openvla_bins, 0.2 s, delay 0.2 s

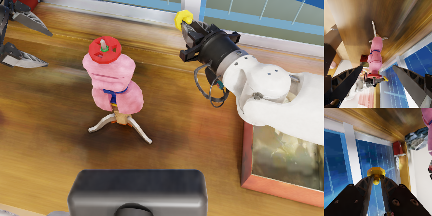R 62 -195 687, -50 -67 54, -86 36 -36, 17. L -252 -132 644, 69 29 67, -10 -87 48, 82. Camera 854, -1 -49 -87

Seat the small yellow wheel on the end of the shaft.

124 128 126 130 127 120 0 128 128 128 128 128 128 255
